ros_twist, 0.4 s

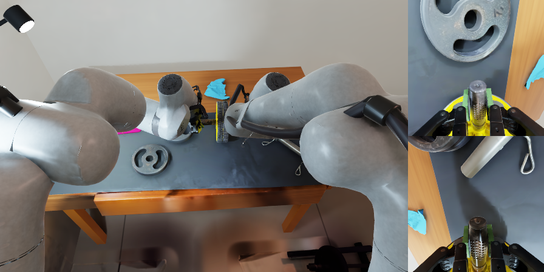R 694 -152 75, 39 12 -91, -92 -2 -40, 26. L 693 22 79, 39 -20 -90, 92 2 40, 25. Camera -2 -2 859, 63 1 -78, 0 -100 -1

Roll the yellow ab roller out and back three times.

right_twist: {linear: {x: -0.107, y: -0.004, z: 0.003}, angular: {x: -0.01, y: 0.08, z: 0.00}}
right_gripper: {position: 0.000}
left_twist: {linear: {x: -0.109, y: -0.004, z: 0.003}, angular: {x: 0.01, y: 0.07, z: -0.01}}
left_gripper: {position: 0.000}
